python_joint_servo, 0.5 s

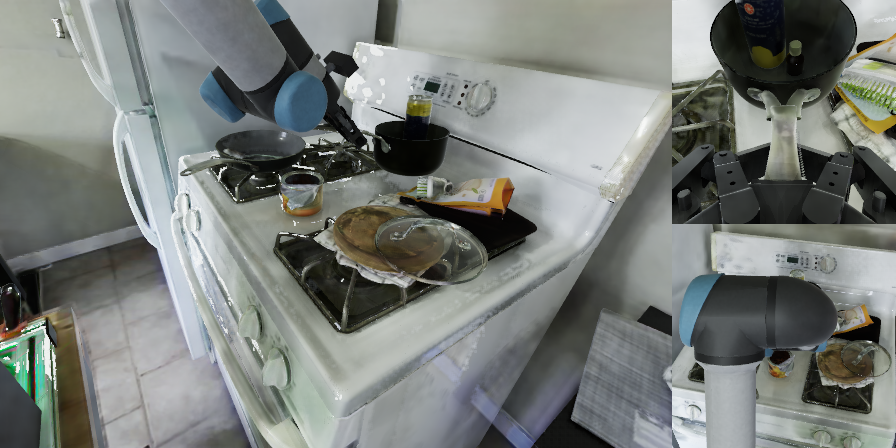R joints -170 -59 108 -177 -104 17, 678 193 119, 63 -14 -76, -20 -98 1, 1. Camera 256 -346 350, 49 68 -54, 83 -55 5
arm.servo_j([-2.970, -1.034, 1.891, -3.097, -1.814, 0.290])
arm.gripper.move(0.001)

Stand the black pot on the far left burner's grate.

arm.servo_j([-2.971, -1.066, 1.922, -3.111, -1.740, 0.247])
arm.gripper.move(0.000)
